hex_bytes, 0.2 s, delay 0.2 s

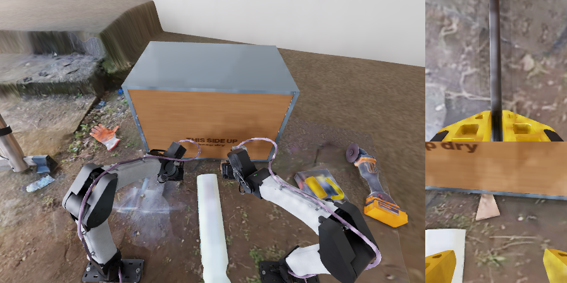R 100 658 451, -8 68 73, 100 2 9, 72. L -170 760 470, 3 93 36, 100 -2 -5, 9. Camera 807, 0 74 67, 100 0 0

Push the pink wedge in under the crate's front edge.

7FB7F98087FB8037F73BD7C780282F7F78877F0FFF
